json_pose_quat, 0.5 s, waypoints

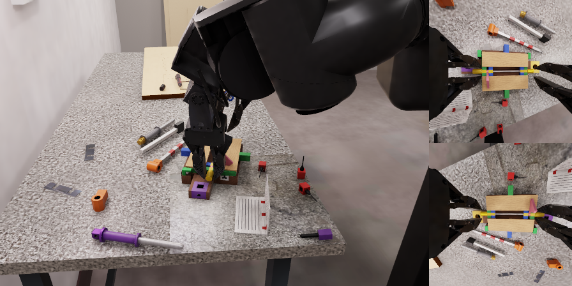R 376 -115 70, 27 -1 -96, 96 3 27, 25. L 376 85 45, 0 -27 -96, -100 -2 0, 21. Camera 242 755 499, 16 -86 -48, -98 -18 0
{"right": {"position": [0.376, -0.115, 0.070], "rotation": [0.099, 0.691, 0.710, 0.092], "gripper": 0.025}, "left": {"position": [0.376, 0.085, 0.045], "rotation": [0.096, 0.707, -0.694, 0.098], "gripper": 0.021}}

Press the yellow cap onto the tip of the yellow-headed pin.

{"right": {"position": [0.386, -0.130, 0.078], "rotation": [0.055, 0.710, 0.692, 0.122]}, "left": {"position": [0.377, 0.095, 0.071], "rotation": [0.093, 0.711, -0.691, 0.094], "gripper": 0.025}}
